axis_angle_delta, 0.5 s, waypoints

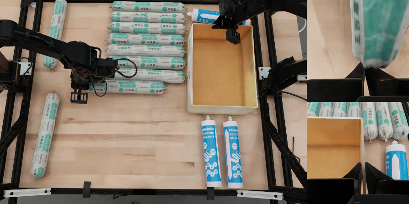R 201 -244 102, 2 63 -78, 100 -3 1, 3. L 6 236 18, 0 24 -97, -100 1 0, 0. Camera -295 -23 915, 25 -1 -97, 1 -100 1

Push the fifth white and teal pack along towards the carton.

right position: 0.0 0.0 0.0; gripper: 0.0
left position: -0.2 -5.1 0.0; rotation: -0.80 0.42 0.42 0.4
